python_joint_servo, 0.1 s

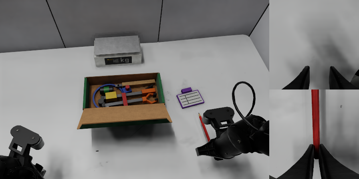R joints 16 77 -27 -5 36 17, 180 -257 55, 14 0 -99, 6 -100 1, 7. L joints -13 67 -20 -5 35 16, 171 235 72, 19 -12 -97, -51 -86 1, 24. Camera 12 -8 677, 54 -6 -84, -10 -99 0
right.servo_j([0.273, 1.350, -0.463, -0.083, 0.622, 0.290])
right.gripper.move(0.007)
left.servo_j([-0.232, 1.167, -0.341, -0.085, 0.612, 0.276])
left.gripper.move(0.024)

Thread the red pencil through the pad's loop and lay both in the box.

right.servo_j([0.010, 1.415, -0.547, 0.042, 0.616, -0.324])
right.gripper.move(0.000)
left.gripper.move(0.025)
